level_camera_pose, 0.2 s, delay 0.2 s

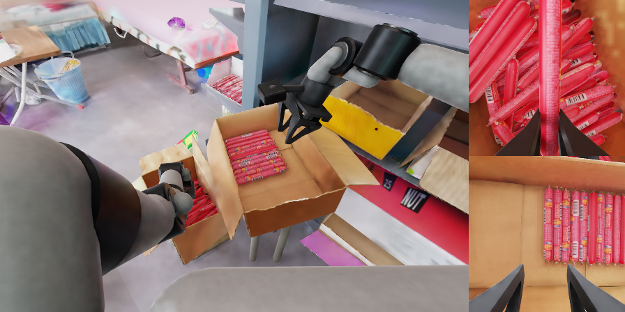R 114 339 395, -35 94 -6, -27 -4 96, 39. L -189 736 485, 1 95 31, 99 -6 16, 14. Base. Camera 950, 0 72 69, 100 0 0
R529585349465594494473496596039 L453684371501595531599494516014 B500500500

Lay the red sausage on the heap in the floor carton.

R528591347467594491473500596040 L453692370500597525598495517000
